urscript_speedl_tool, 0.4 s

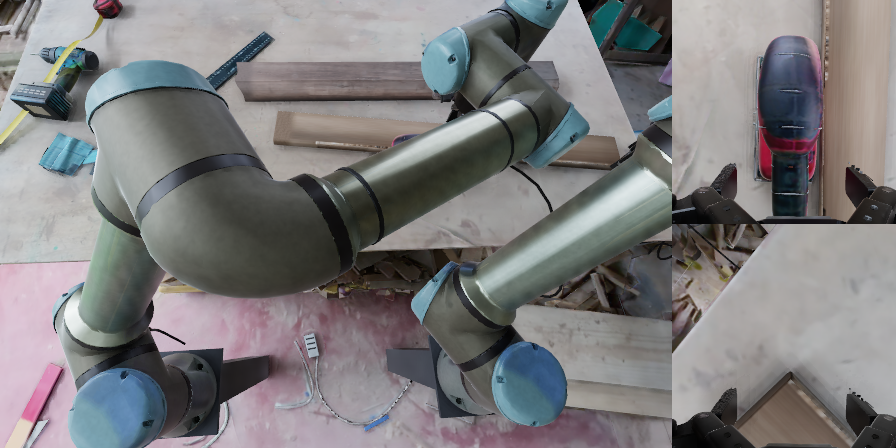R 766 716 458, 0 100 0, -76 0 -65, 88. L 271 600 428, -1 100 0, 7 0 100, 87. Camera 758, 2 94 35, 100 -2 0

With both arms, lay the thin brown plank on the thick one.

speedl(in_tool([0.000, 0.000, 0.000, 0.00, 0.00, 0.00]), a=5) # right
rq_move(0) # right
speedl(in_tool([0.298, 0.138, 0.003, 0.00, -0.02, -0.59]), a=5) # left
rq_move(0) # left
